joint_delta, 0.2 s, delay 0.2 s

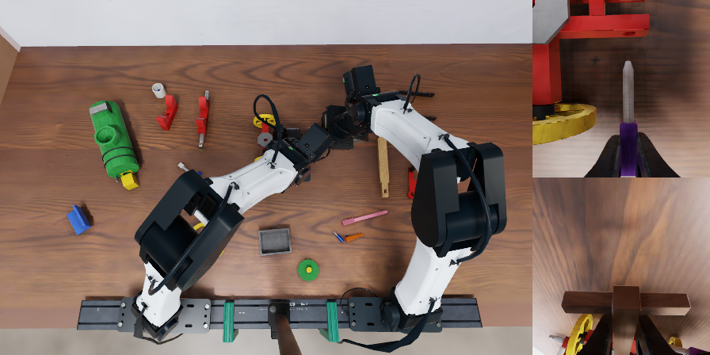R joints 11 119 82 -36 -20 99, 433 -114 62, 22 39 -90, -97 -2 -25, 11. L joints -42 120 79 -33 -15 -42, 351 -21 41, 38 1 -92, 1 -100 0, 9. Camera 56 27 794, 34 0 -94, 0 -100 0

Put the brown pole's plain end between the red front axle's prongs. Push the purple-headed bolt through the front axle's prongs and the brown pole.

R496515505500491495489 L500500500500500500491
